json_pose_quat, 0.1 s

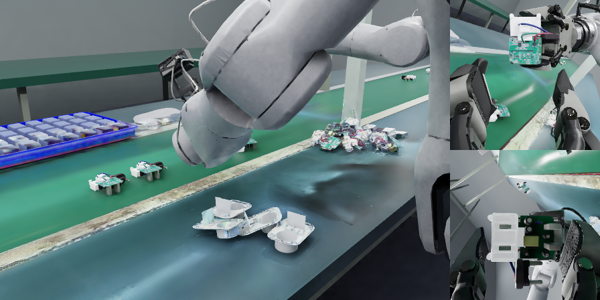R 566 -8 241, 22 90 -37, -51 -21 -83, 75. L 505 72 222, 64 -72 27, -72 -43 55, 61. Camera -154 734 355, 65 -69 -31, -73 -69 0
{"right": {"position": [0.566, -0.008, 0.241], "rotation": [0.559, -0.777, 0.283, 0.064], "gripper": 0.075}, "left": {"position": [0.505, 0.072, 0.222], "rotation": [0.531, 0.599, -0.070, 0.595], "gripper": 0.061}}

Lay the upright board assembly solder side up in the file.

{"right": {"position": [0.565, -0.002, 0.245], "rotation": [0.567, -0.768, 0.288, 0.074], "gripper": 0.057}, "left": {"position": [0.507, 0.068, 0.225], "rotation": [0.538, 0.590, -0.071, 0.598]}}
